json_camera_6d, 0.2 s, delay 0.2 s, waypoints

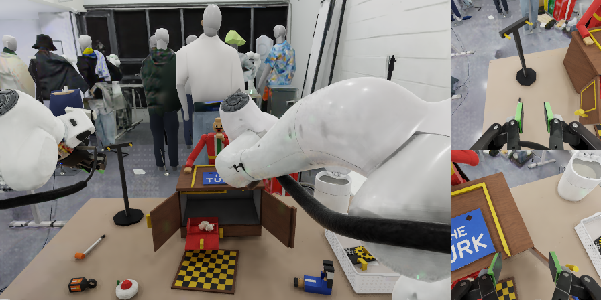R 103 83 915, 24 56 79, 94 6 -33, 74. L -369 54 810, 7 39 92, 99 5 -9, 33. Camera 623, -1 -94 -33
{"right": {"position": [0.103, 0.083, 0.915], "rotation": [0.231, -0.826, 0.514, 0.942, 0.059, -0.330], "gripper": 0.074}, "left": {"position": [-0.369, 0.054, 0.810], "rotation": [0.084, -0.919, 0.386, 0.994, 0.051, -0.095], "gripper": 0.033}}

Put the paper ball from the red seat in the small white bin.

{"right": {"position": [0.013, 0.121, 0.889], "rotation": [0.102, -0.825, 0.556, 0.975, -0.029, -0.220], "gripper": 0.074}, "left": {"position": [-0.397, 0.035, 0.801], "rotation": [0.117, -0.906, 0.406, 0.984, 0.051, -0.169], "gripper": 0.032}}
